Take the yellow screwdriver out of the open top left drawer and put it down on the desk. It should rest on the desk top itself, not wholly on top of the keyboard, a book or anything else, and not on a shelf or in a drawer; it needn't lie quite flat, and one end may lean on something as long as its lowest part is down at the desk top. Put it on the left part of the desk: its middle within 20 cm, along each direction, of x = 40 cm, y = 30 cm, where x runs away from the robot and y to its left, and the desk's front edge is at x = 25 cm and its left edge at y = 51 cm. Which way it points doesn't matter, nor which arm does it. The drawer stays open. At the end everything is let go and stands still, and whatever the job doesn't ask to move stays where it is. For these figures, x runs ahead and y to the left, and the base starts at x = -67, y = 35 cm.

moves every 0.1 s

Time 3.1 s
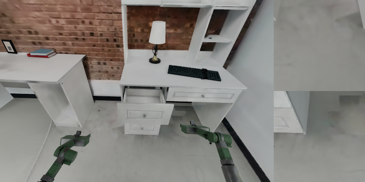C538 R597690384497568573600505499086e604655249 L401704371500568573600503498086e394656235 E500537

L500491499498502500500
R499501498 L502485497496504501500
R499501498 L502471497494506503500
L502462496492508503495
L503452496490510503491
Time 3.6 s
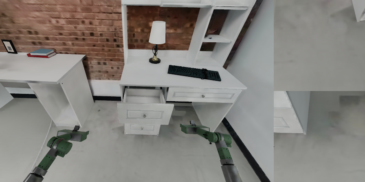C538 R597690385497568573600505499086e604655249 L402689370505575566599505487082e385654243 E500537

L503447495489511503494
L504443496489511503493
L504443496489511504494
L505442496489512504492
L506442496489512503494
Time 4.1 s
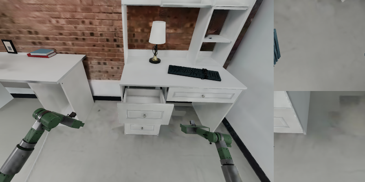C538 R597690385497568573600505499086e604655249 L405660367513588546594505466070e373643269 E500537

L507442496489511503493
L508442496489511504494
L509444496490511504493
L510446496490511503495
L512456496492509502495e494458540
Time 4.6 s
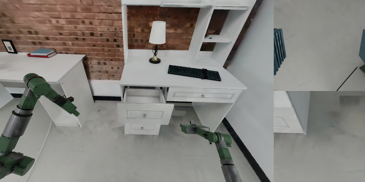C538 R597690384497568573600505499086e604655249 L410630364515595526585502447061e372624297 E500537

L512464496494508502500e488461530
L506478496495505502500
L505487498497503501500
L503496499e491489504
Le489493500
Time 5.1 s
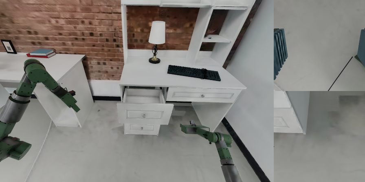C538 R597690384497568573600505499086e604655249 L413622362515597519581500441059e369613305 E500537

L499502500
L500502500
L500502500
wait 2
B504497495
B508494490
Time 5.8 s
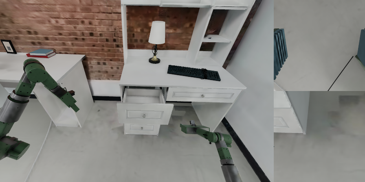C538 R597690385497568573600505499086e605655249 L413622362514597519581500441059e368612306 E500537

B511491485
B514488483
B515487482
B515487481
B515487481
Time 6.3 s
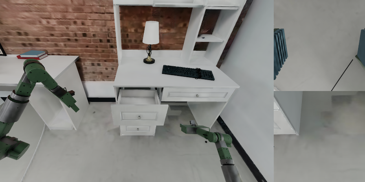C539 R598694383498568573600505498086e603660248 L413627363514597519580500440059e368617307 E500537

B515488481
B515488481
B515488481
B515488481
B516488481
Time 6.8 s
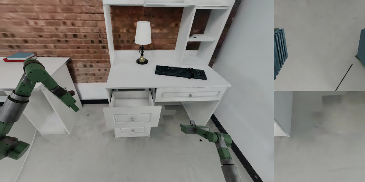C537 R598688388498568573600505498086e603653253 L413620369514597519580500440059e367610313 E500537

B516488482
B516488482
B515487481
B515487481
B515487481
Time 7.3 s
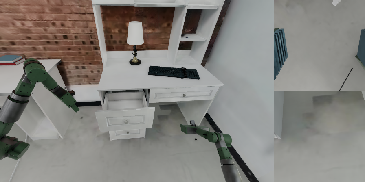C538 R594691392497568573600505500086e602656257 L410623369514597519581500442059e365613312 E500537

B515488481
B515488481
B515488481
B515488481
B516488481
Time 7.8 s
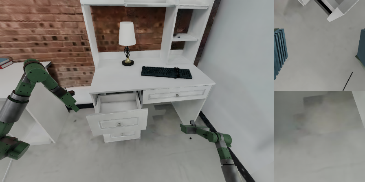C538 R601691385498568573600505499086e607657249 L416624364514597519581500441059e371614307 E500537

B516488481
B516488481
B515487481
B515487481
B515487481
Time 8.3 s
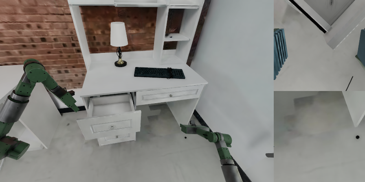C538 R598689389498568573600505498086e604654253 L413621368514597519580500440059e368611312 E500537

B515488481
B516488481
B516488482
B516488482
B515488481
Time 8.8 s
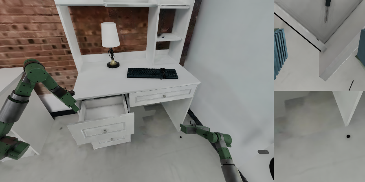C538 R597691388498568573600505498086e603656252 L413623367514597519580500441059e367613310 E500537

B515488481
B515488481
B515488481
B516488481
B516488481
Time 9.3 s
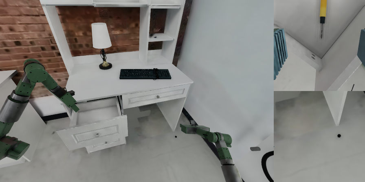C538 R598696386498568573600505498086e604662250 L414628366514597519580500440059e368619310 E500537

B516488481
B515488481
B515488481
B515488481
B515488481
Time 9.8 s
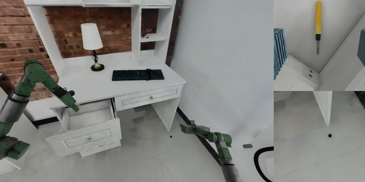C538 R597690388498568573600505498086e602655253 L412622369514597519580500440059e366612312 E500537

B516488481
B512491487
B508494492
B504497496
hold
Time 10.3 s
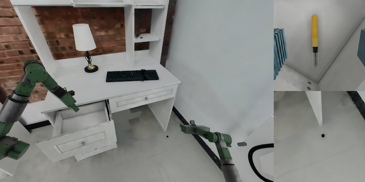C538 R597692388498568573600505498086e603657252 L413624367514597519580500440059e367614311 E500537

hold
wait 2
L497511500
L494521500
L491537500498499503500e477504483
L489548500497499505500e476504482
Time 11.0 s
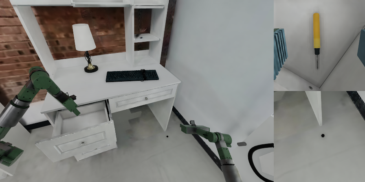C538 R597692388498568573600505498086e603657252 L410635368512598518580501441059e363617306 E500537

L489554499496499506500
L493556499496499506500
L496550499496499506500
L498544498497499505500
L499539499499499503500
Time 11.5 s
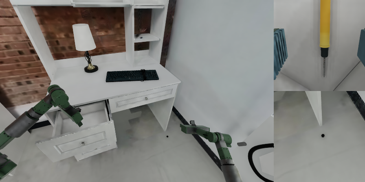C538 R597692388498568573600505498086e603657252 L407661368502599513581506442059e361623299 E500537

L499537499
L499535499499500500500
L500535499
L500526500499500499500
L500518499
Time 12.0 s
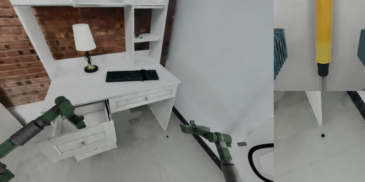C538 R597692388498568573600505498086e603657252 L407677368502599511582505442059e361629294 E500537

L500509499
L500503500
hold
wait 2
L501509500499500500500
L501518500
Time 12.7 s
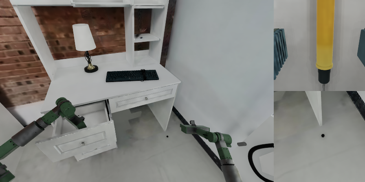C538 R597692388498568573600505498086e603657252 L407681368502599511582504442059e362629294 E500537

L501521499498501499500
L501521499497501499500
L501517500497500499500
L500514500497500498500
L500508500498500499460
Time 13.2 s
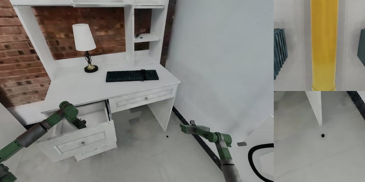C538 R597692388498568573600505498086e603657252 L407690368504600506581500442051e363631293 E500537

L500502500499500500460
L500500500500500500460
L500500500500500500476
L500500500500500500482
L500500500500500500482
L500500500500500500482
L500491499
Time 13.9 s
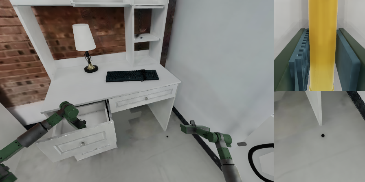C538 R597692388498568573600505498086e603657252 L407690368504600505581500441019e363631293 E500537

L500483499
L501477499
L501474499
L500480500
L500486500
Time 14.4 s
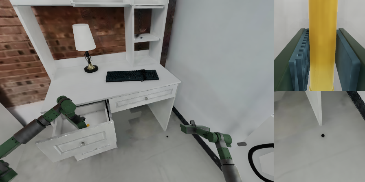C538 R597692388498568573600505498086e603657252 L408679367504600505581499441019e363628296 E500537

L500494500
hold
hold
hold
L500489499
L500479499
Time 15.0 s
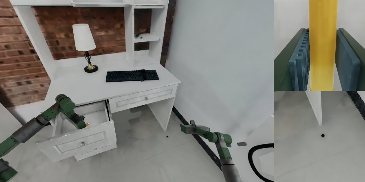C538 R597692388498568573600505498086e603657252 L408675367504600505581499441019e362627297 E500537

L501467500501499500490
L501459499
L500450501
L499444502
L498441508
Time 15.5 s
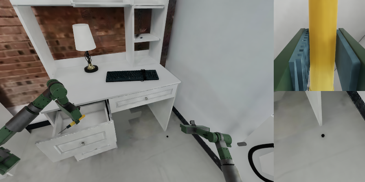C538 R597692388498568573600505498086e603657252 L407651367504600505581500442019e362618305 E500537

L497440512
L493444523e493455528
L489450532e491449527
L483462543
L482473550
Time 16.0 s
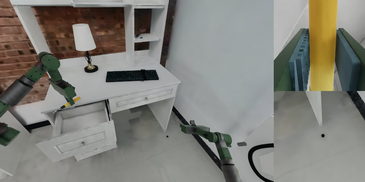C538 R597692388498568573600505498086e603657252 L402627383504600505581500442019e362597318 E500537

L481487554
L481496556
L482506551
L484511546
L488515535
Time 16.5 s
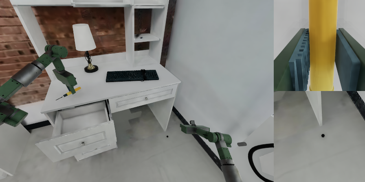C538 R597692388498568573600505498086e603657252 L392629409504600506582500442019e371582328 E500537

L492515526
L496514516e517498506
L498512510e513502504
L500511506
L499510504
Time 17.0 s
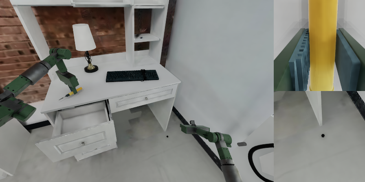C538 R597692388498568573600505498086e603657252 L390636416504600506582500442019e378579331 E500537

L499505502
hold
hold
hold
L500501500500501499523
L500501500500500499523
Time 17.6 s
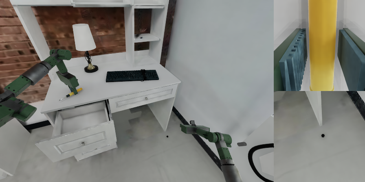C538 R597692388498568573600505498086e603657252 L390637416505600506581500442034e379579331 E500537

L500500500500500500516
hold
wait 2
L501489499501500500507
L501479498501500500507
L504468492503500498516
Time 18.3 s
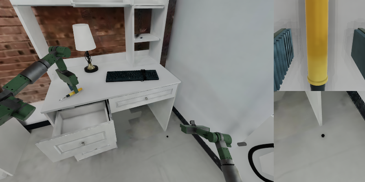C538 R597692388498568573600505498086e603657252 L392630415505600508581500441053e377579330 E500537

L506460486505500496514
L507464479507500495516
L508470476508500495511e484528486
L505482481504500497508e495522491
L504490488
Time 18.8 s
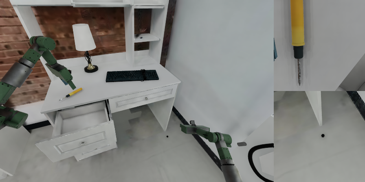C538 R597692388498568573600505498086e603657252 L394614406512598517582500442077e369587325 E500537

L503495495
hold
hold
hold
hold
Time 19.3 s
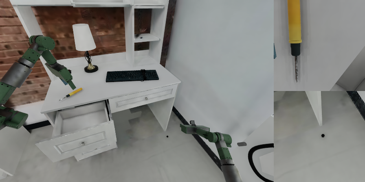C538 R597692388498568573600505498086e603657252 L395613405512598517581500442078e369587325 E500537

hold
hold
hold
hold
hold
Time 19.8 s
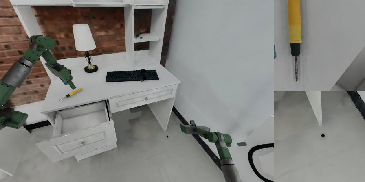C538 R597692388498568573600505498086e603657252 L395613405512598517581500442078e369587325 E500537

hold
hold
hold
hold
hold
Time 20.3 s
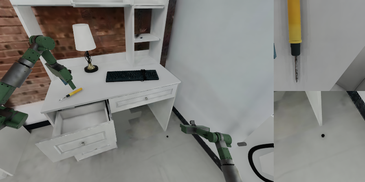C538 R597692388498568573600505498086e603657252 L395613405512598517581500442078e369587325 E500537

done
